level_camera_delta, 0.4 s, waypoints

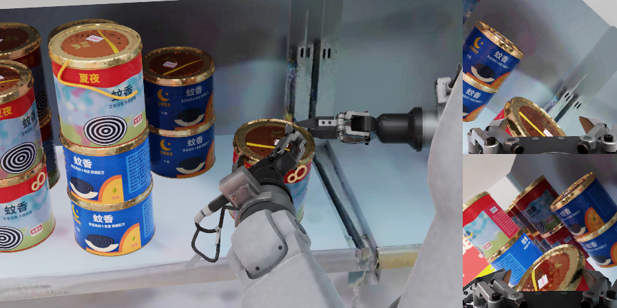R 117 640 1062, -98 10 16, 19 63 75, 90. L 52 636 1013, 2 9 100, 77 -63 5, 90. Camera 819, 0 55 84, 100 0 0

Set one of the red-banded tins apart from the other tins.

R551490470499496503495 L582492486503505497495
